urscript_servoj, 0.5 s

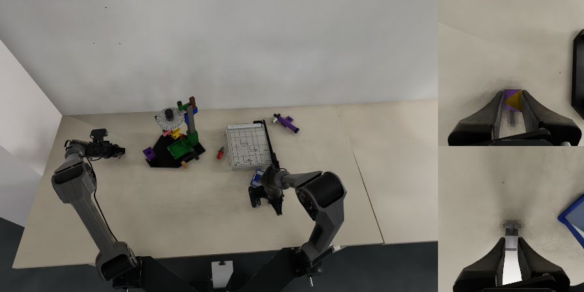R joints 27 102 -39 -23 38 -49, 227 -245 -15, 2 -26 -97, 100 7 0, 15. L joints 24 137 -94 -48 49 67, 492 409 -12, 42 -40 -81, -22 -92 33, 22. Camera -130 5 992, 53 -3 -85, -6 -100 0
servoj([0.4647, 1.7767, -0.6754, -0.3962, 0.6579, -0.8543]) # right
rq_move(217) # right
servoj([0.4226, 2.3855, -1.6355, -0.8377, 0.8518, 1.1681]) # left
rq_move(198) # left

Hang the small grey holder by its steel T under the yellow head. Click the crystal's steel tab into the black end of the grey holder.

servoj([0.4852, 1.6806, -0.7005, -0.3432, 0.7323, -0.9253]) # right
rq_move(255) # right
servoj([0.4254, 2.3064, -1.6059, -0.8332, 0.8983, 1.1040]) # left
rq_move(255) # left
